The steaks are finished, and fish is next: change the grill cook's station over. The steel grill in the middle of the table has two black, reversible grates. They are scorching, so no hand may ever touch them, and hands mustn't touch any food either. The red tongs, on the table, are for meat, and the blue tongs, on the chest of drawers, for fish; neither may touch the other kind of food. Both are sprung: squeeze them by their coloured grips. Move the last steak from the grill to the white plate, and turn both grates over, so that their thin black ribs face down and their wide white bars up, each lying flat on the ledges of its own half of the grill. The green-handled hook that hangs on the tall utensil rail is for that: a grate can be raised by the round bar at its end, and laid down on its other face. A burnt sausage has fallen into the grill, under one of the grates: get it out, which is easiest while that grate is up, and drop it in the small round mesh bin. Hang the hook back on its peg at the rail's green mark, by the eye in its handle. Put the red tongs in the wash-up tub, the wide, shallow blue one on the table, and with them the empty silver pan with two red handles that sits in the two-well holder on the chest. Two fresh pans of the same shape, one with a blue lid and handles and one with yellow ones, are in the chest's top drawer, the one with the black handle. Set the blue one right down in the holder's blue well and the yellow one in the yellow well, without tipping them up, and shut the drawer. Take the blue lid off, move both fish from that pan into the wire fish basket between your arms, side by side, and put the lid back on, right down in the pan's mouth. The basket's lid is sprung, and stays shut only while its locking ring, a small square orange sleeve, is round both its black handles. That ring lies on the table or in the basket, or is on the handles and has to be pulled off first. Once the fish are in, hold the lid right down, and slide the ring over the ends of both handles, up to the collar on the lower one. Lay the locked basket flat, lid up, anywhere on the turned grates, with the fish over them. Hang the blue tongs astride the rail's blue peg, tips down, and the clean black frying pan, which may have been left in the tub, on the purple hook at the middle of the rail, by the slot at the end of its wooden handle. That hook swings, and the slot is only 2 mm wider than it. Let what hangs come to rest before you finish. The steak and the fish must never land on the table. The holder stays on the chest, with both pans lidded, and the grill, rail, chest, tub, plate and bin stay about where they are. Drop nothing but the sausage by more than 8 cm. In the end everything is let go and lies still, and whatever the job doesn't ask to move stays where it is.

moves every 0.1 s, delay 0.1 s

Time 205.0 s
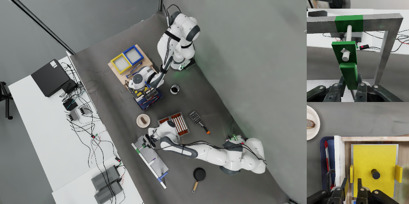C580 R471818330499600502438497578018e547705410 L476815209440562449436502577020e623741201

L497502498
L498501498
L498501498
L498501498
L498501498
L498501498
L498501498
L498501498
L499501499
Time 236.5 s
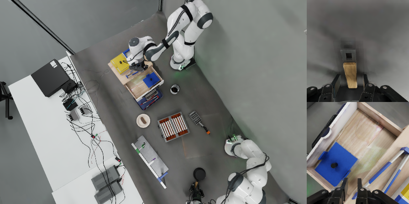C580 R474797369504599487404507527018e574705435 L600868113523583551409501541042e640737154

R530511489507521505500
R523510494506518505500
R526510490506519505500
R529511488506521504500
R523509491505518504500
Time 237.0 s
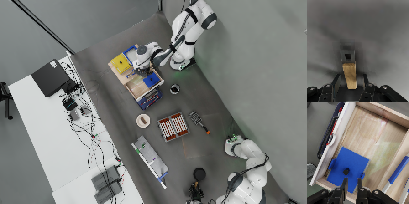C580 R484800363502600494412505548018e578706435 L600869113523583551409501541042e640737154

R527510487504519504500
R530511484504522504500
R525509488503518504500
R527512486503518504500
R527514485502519503500
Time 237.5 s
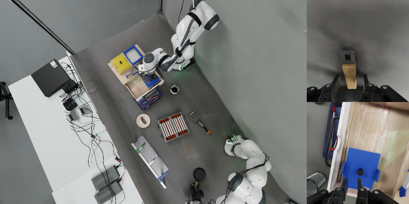C580 R494803356501600500425500566018e581706433 L600869113523583551409501541042e640737154

R521512489501516503500
R516518492501513503500
R511522495500510503500
R508524497500509503500
R505525499500506503500
